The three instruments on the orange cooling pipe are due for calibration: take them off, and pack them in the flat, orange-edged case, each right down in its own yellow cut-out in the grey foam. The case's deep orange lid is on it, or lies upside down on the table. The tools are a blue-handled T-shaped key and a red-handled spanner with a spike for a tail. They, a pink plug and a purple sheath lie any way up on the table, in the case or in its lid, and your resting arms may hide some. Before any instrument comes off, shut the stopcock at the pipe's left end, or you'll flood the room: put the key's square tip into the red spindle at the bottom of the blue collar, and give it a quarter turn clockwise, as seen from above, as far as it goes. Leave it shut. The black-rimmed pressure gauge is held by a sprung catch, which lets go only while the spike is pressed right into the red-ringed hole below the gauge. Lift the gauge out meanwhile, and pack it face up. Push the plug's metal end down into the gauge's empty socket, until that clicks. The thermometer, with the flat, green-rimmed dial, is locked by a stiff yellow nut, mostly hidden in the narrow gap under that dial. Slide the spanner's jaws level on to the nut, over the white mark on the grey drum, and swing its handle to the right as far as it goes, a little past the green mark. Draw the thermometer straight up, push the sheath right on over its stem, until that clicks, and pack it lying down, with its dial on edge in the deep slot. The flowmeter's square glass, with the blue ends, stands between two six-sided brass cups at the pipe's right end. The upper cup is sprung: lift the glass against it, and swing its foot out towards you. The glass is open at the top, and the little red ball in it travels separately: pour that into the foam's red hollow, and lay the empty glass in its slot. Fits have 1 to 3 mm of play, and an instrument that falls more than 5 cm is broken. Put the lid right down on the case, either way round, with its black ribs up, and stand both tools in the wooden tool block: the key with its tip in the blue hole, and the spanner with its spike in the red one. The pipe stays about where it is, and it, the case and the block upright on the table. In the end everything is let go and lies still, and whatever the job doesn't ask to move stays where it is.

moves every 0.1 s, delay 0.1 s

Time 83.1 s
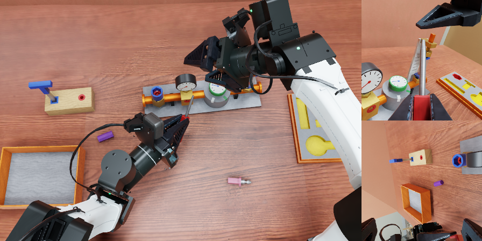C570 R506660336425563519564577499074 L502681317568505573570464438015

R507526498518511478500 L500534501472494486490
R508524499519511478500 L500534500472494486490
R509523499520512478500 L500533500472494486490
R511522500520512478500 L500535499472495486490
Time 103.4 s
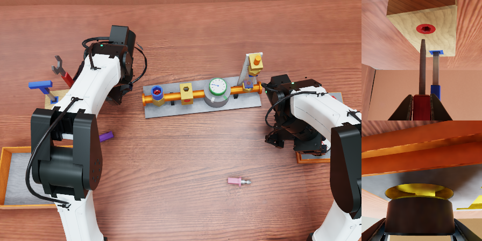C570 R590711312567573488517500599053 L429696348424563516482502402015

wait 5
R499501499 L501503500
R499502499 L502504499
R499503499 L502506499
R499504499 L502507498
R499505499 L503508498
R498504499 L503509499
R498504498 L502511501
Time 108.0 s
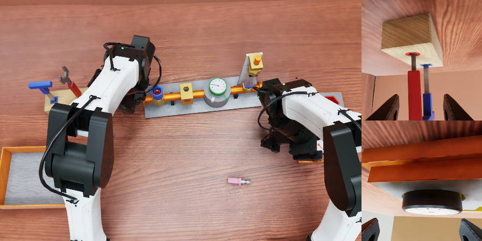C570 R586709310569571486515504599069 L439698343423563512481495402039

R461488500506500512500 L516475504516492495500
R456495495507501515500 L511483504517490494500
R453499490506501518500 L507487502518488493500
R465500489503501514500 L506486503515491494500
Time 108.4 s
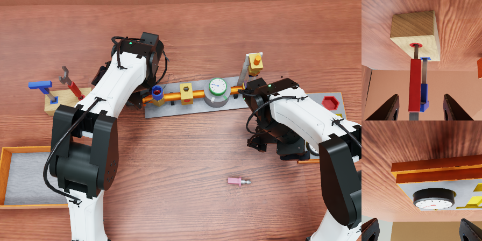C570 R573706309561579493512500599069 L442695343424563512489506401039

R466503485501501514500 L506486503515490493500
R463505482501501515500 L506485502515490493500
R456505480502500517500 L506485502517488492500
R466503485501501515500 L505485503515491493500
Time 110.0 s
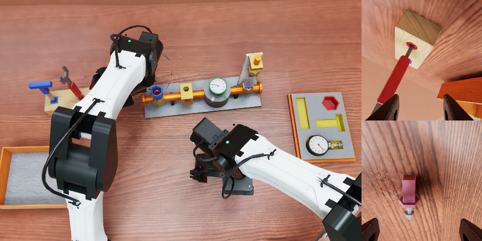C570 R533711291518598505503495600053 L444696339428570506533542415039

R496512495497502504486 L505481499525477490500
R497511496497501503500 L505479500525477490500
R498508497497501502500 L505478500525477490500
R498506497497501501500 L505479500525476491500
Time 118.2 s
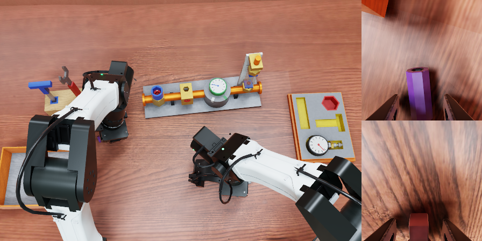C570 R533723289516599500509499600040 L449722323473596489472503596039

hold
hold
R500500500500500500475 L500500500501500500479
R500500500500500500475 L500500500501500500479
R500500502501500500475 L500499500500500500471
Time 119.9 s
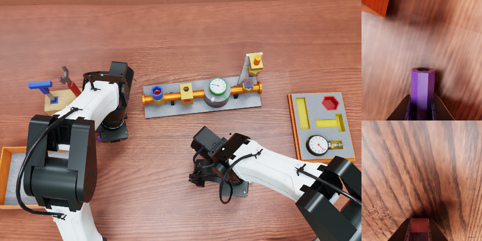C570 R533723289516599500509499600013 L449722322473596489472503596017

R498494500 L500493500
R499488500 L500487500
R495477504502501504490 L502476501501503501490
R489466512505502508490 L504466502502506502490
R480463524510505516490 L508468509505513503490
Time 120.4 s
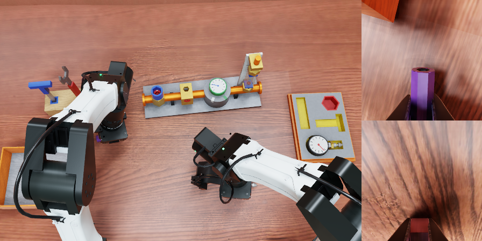C570 R535720288519598497510501600013 L449718321473596488473504596017

R476467532514507522490 L513473514508519505490
R476473532514508524490 L515480512508523507490
R477476529512508524490 L514484508507525508490
R480479525510508523490 L511486503505525510490
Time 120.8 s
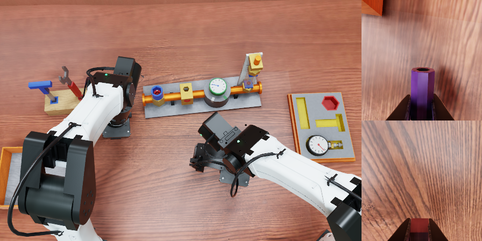C570 R529712300498599513519488597013 L454712324469595504493494600017

R482481522509508522490 L511486503504525510490
R483481520509508522490 L511485504505525510490
R483480520509508522490 L511485504505525510490
R483479519509508523490 L510485503505525511490
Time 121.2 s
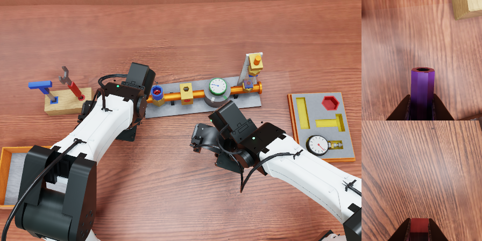C570 R524708309479594527532481593013 L459708326465592519519487597017

R483479520509507523490 L511485503504526511490
R483479519509507523490 L511486503504526511490
R483479519509507523490 L511486503505526511490
R483480518508507522490 L511488503505525512490
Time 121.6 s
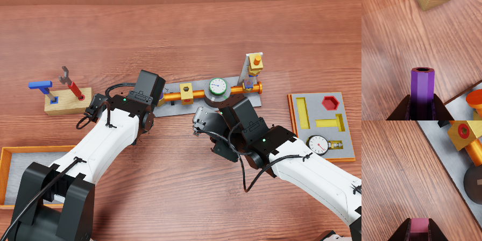C570 R518703319461582542545477586013 L463704327466587535544482588017

R484480519508507522490 L512489502504525512490
R484480520508507522490 L512491502504525512490
R485484519507508522490 L512492502504526512490
R486488518506508521490 L512493502504526512490
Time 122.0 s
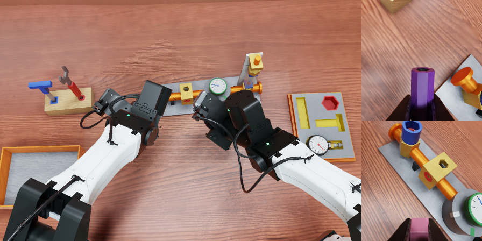C570 R512694329448562558558476578013 L468702329470581550566480572017

R487494518504508520490 L513495502504526512490
R488495519504507520490 L514497502504526512490
R487494520505507520490 L514498501504526512490
R487493519505507520490 L515499500503526512490
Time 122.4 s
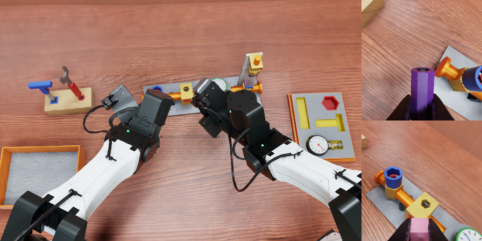C570 R507689337441541569569482570013 L471701330477574563583481552017

R487494519505508520490 L517501500503527512490
R488494521505508519490 L519501501503527511490
R489495520504508517490 L518502500502526510490
R489494515503506513490 L515502499501521508490
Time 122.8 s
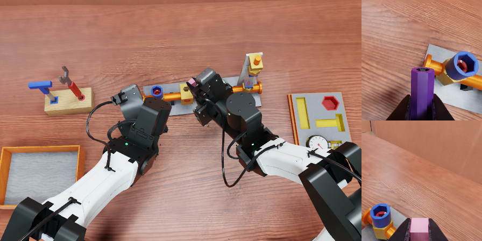C570 R504688345440523577577491563013 L475701331487568572595487530017

R489493514504505512490 L516501500502521508490
R489494513505504511490 L516501501503521507490
R490498510503502508490 L514501500502518506490
R492502505502501505490 L514502499501518506490
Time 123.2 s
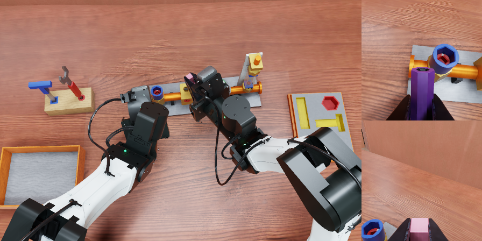C570 R502690348442515580581497559013 L479701332496565576599493511017

R492497503502500504490 L514501501502518506490
R492497503502500503490 L515500501502518505490
R492496502502499502490 L514501501502518505490
R492496502503499502490 L513502501502518505490
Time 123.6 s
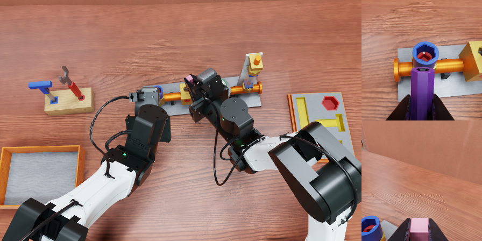C570 R502693349443515581582498558013 L482701332506562578600497495017

R492495502503499502490 L512503501502518505490
R492495502503499502490 L509504500501514505490
R492493502503499502490 L506505500500510503490
R492491501503499502490 L504505500499506502490
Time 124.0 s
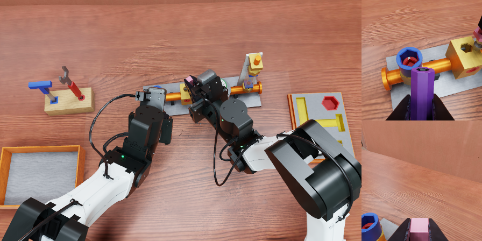C570 R502694349443515581582498558013 L485700333513559579598502482017

R492490501503499502490 L502505500498503501490
R492491501503499502490 L501505500
R494492501 L501505500
R497496502 L501505500
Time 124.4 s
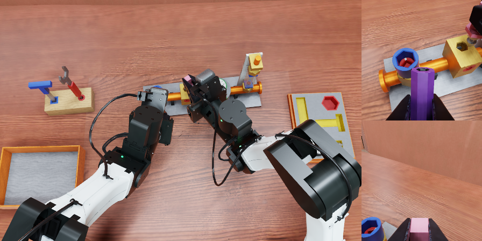C570 R501692349442512581581498559013 L485700333515559579598503480017

R499498501 L501504500
L500503500
hold
L500499502
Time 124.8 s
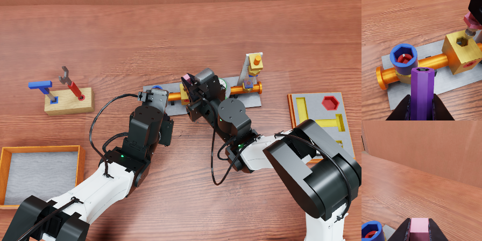C570 R500691349442512581581498558013 L485702332515561578598503479017

L501499502
L501498502
L501497502
L501497502
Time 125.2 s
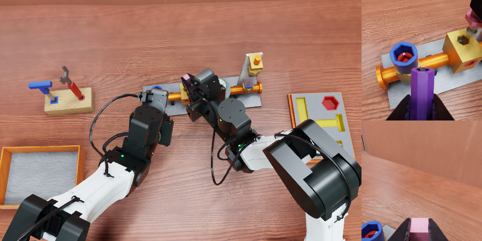C570 R500691349442512581581498558013 L485702332515561578598503479017

L501497502
L501497502
L501497502
L500498501
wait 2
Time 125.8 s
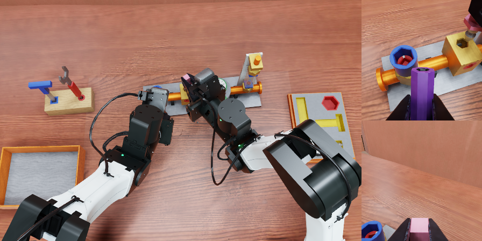C570 R500691349442511581581498559013 L485701333515561578598503479017

hold
R499501500
R499502501501500501490
R498504501
R499508501500499500490
R499508500
R500505500
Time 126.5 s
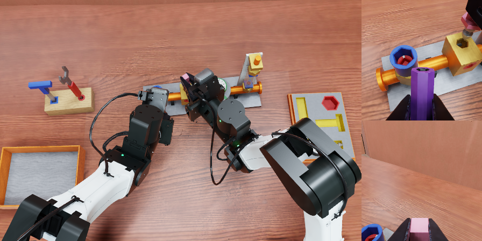C570 R500692350442509581581498559013 L485701333515561578598503479017

R500503500
R500502500
R500503500
R500503500
R500502500
hold
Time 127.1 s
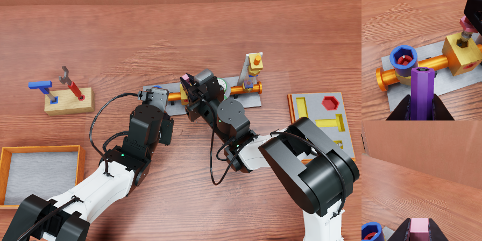C570 R500692350442510581581498559013 L485701333515561578598503479017

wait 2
R500502500
R501504500
R501506500
R501506500
R501507500
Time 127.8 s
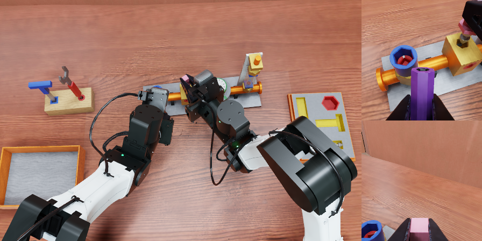C570 R500694350442510581581498559013 L485701333515561578598503479017

R501507500
R501508500
R501508500
R501508500
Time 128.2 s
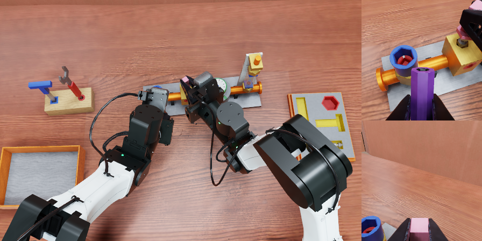C570 R500696350442509581581498559013 L485701333515561578598503479017

R501508500
R500510500
R500512500
R500514500
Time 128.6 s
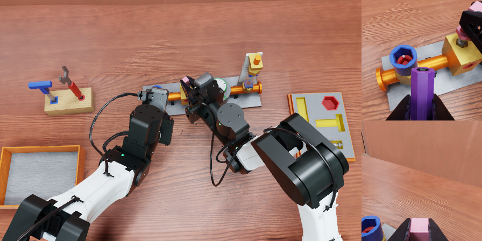C570 R500696350442507581581498559013 L485701333515561578598503479017

R500516500
R500518500
R500521500497501498490
R500523500497501498490
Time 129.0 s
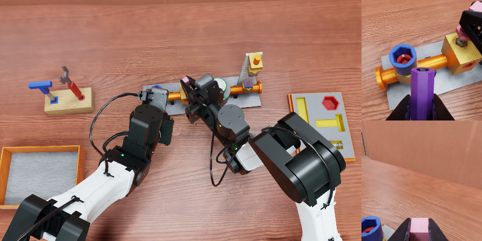C570 R500696350441504581581498559013 L485701333515561578598503479017

R500525500496501497490
R500525500495500496490
R499524500494500496490
R499524500494500496490
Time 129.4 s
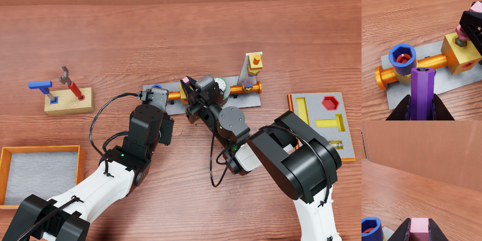C570 R500696350441502581581498559013 L485701333515561578598503479017

R500524500494501496490
R500524500494501496490
R500524500494500496490
R499524500494500496490
R499524500494500496490
R500524500494501496490
R500524500494501496490
R500524500494500496490
R499524500494500496490
R499524500494500496490
R500500500500500500490
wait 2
R500502500
R501501499
hold
R502500498499500499490
R502500497
R502500497
R502500498
R502500497
R502500497
R502500497
R502500497
R502500498
R502496498
R502496498
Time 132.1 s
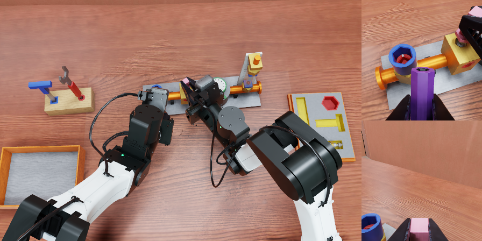C570 R500697349441504581581498559013 L485701333515561578598503479017

R502497498
R502497498
R502497498
R502497498
R501499499499500499490
R501502499
R500503500498500498490
R500506500498500498490
R499508500498500498490
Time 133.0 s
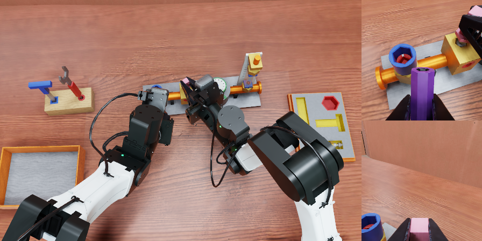C570 R500697350441506581581498559013 L485701333515561578598503479017

R499510501498500497490
R499512501498500497490
R499513501498500498490
R499514501
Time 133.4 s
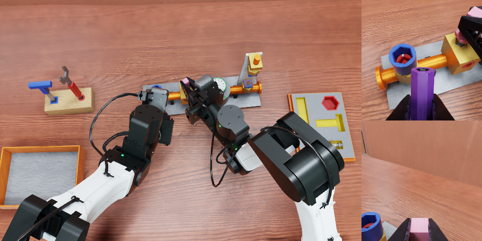C570 R500697350441507581581498559013 L485701333515561578598503479017

R499516501498500498490
R499519501498500498490
R499521501498500498490
R499521501498500498490
R499519501497500497490
R499519501497500497490
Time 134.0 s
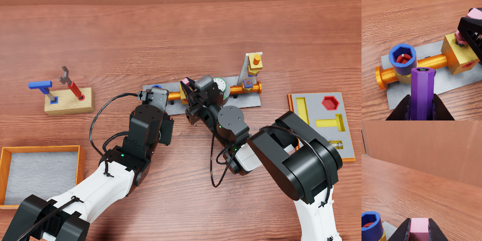C570 R500697349441506581581497559013 L485701333515561578598503479017

R499519501497500497490
R499519501497500497490
R499518501497500497490
R499514501498500498490
R500507500
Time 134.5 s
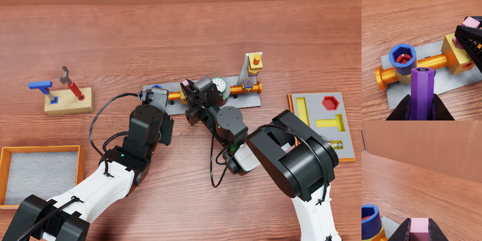C570 R500700350441508581581497559013 L485701333515561578598503479017

R500507500
R500507501
R500507501
R500507500
R500507500
R500507500
R500507500
R500507500
R500507500
R500503500
R500500500
R500500500499500499520
R500498501499500499520
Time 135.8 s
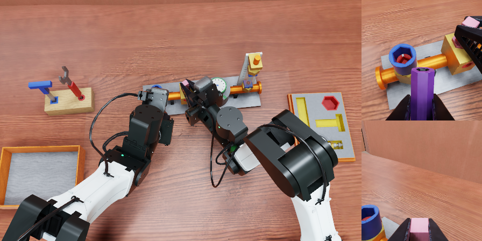C570 R499700350441507581581497559017 L485701333515561578598503479017

R500498500499500499515
R500497500
R500497500
R500497500
R502496498
R503496496
R505495493
R508494490
R512494485
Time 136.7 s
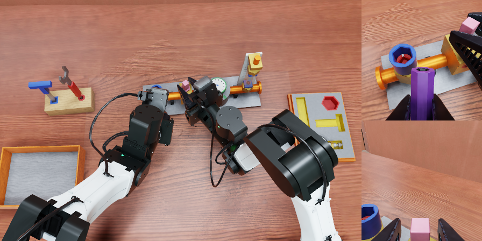C570 R500701349441509580580497559032 L485701333515561578598503479017

R514491483
R518487482500502500537
R521483482501502501536
R531480485498505499516
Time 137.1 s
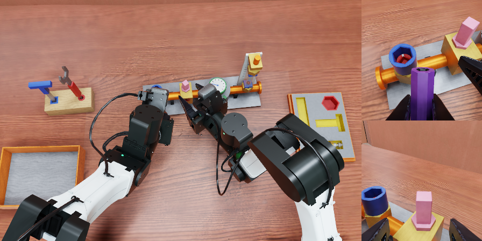C570 R504705342441516579580497560068 L485701333515561578598503479017

R537471489498508499500
R540462495499509500500
R542466496499510500500
R541473496499511500500
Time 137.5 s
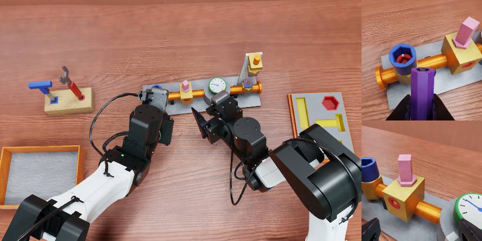C570 R518706338449532580584498554068 L485701333515561578598503479017

R538478496499510500500
R529478498501508500500
R519481504503506501500
R511485508505505502500
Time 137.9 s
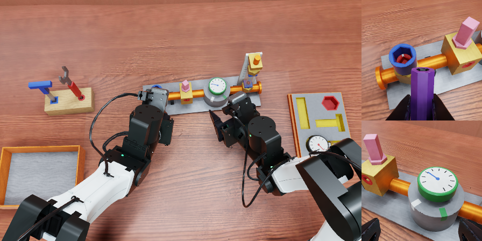C570 R525707336456539581587498549068 L485701333515561578598503479017

R508489509505504502500
R507492509504504502500
R506491508504503502500
R503486510505503502500
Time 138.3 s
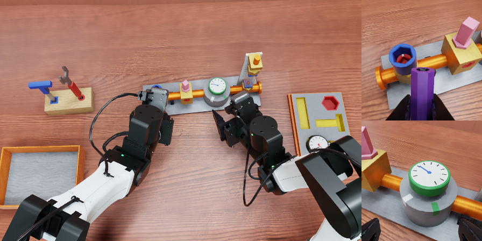C570 R527709337457541581588498547068 L485701333515561578598503479017

R500483513506503503500
R498483515507502503500
R497481517507502503500
R497480517507502503500
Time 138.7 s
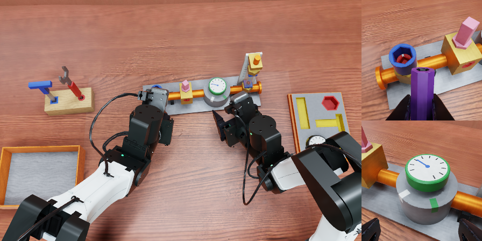C570 R526711338458541581588498547068 L485701333515561578598503479017

R498478515507502503500
R499480512507502503500
R500480511506502503500
R500479510506502503500
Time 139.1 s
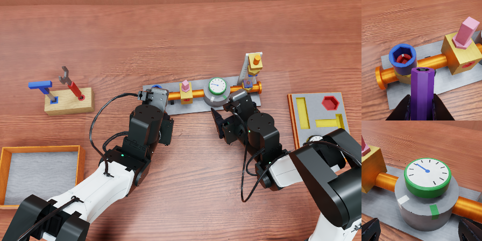C570 R526711339458541581588498547068 L485701333515561578598503479017

R500477511507502503500
R500478510507502503500
R501479509506502503500
R501483507505502502500
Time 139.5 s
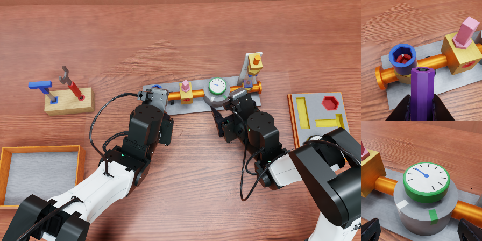C570 R526710340458539582588498547068 L485701333515561578598503479017

R500485505504502502500
R500488503503501502500
R499492502
R499497500
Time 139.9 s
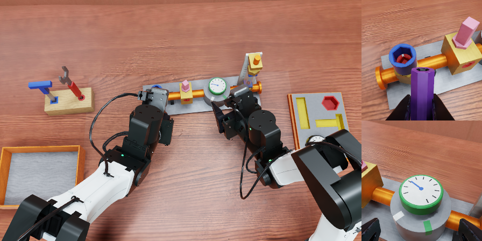C570 R526706342459536584589497545068 L485701333515561578598503479017

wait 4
R498501504
R497502508
R495503512501500500500
R495508512
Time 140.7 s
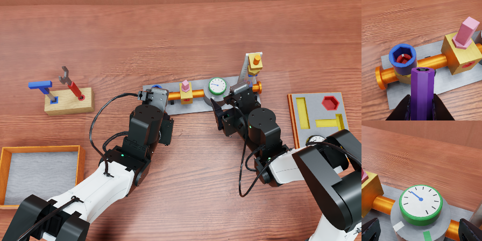C570 R525703345458531585589497545068 L485701333515561578598503479017

R496516511
R497521509496500498500
R499522506496500498500
R499521504496500498500
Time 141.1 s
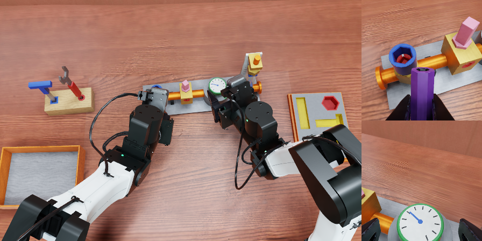C570 R523703348458530585589497545068 L485701333515561578598503479017

R498520505496500498500
R497519506496500498500
R497520506496500498500
R498522504495500498500
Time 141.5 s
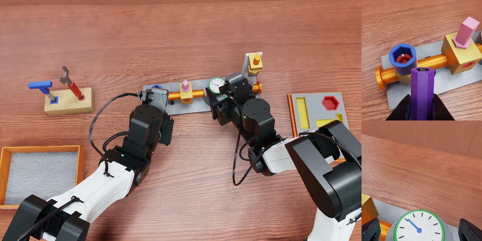C570 R522703351458529586589497545068 L485701333515561578598503479017

R500523502495500498500
R500522500495500498500
R501521498495500498500
R501520498495500498500
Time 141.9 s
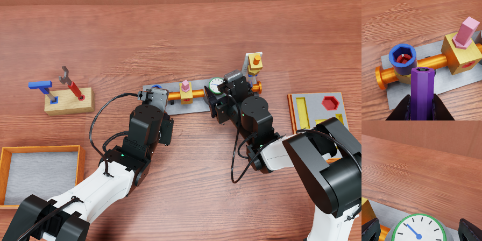C570 R522704352458530586589497545068 L485701333515561578598503479017

R501520498495500498500
R501520498495500498500
R501517498496500498500
R501510499
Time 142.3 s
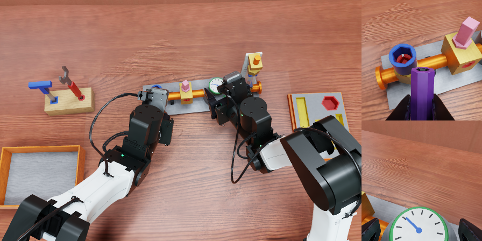C570 R522708351458533585589498545068 L485701333515561578598503479017

R500504500
hold
hold
hold
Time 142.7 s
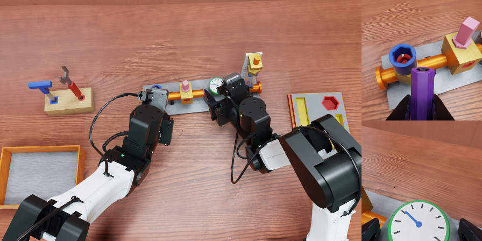C570 R522708351458534584589498545068 L485701333515561578598503479017

hold
R500501499500500500460
R500501499500500500460
R500501499499500499460
R501501500500501499460
